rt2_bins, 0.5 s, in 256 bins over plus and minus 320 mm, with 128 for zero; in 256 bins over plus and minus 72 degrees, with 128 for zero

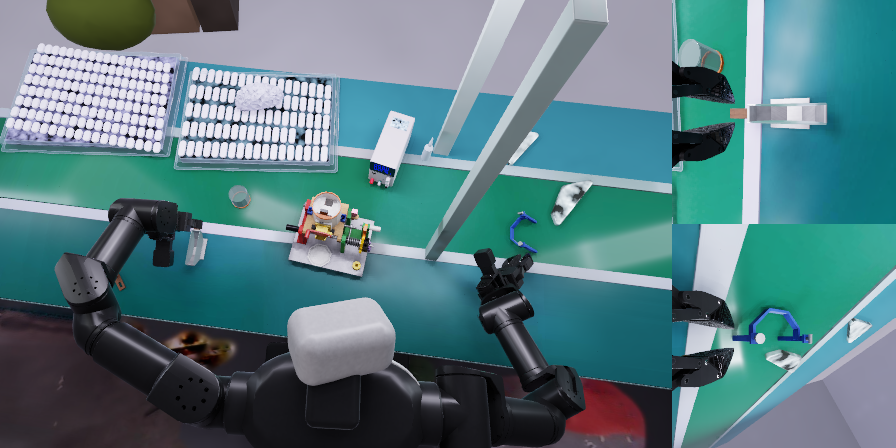R 446 -580 48, 66 -61 -44, -6 -63 78, 24. L 486 475 92, 27 -1 -96, 5 100 0, 24. Camera 49 -5 1389, 34 2 -94, 5 -100 0

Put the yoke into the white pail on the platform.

0 135 122 124 129 128 127 191 128 128 128 128 128 128 185
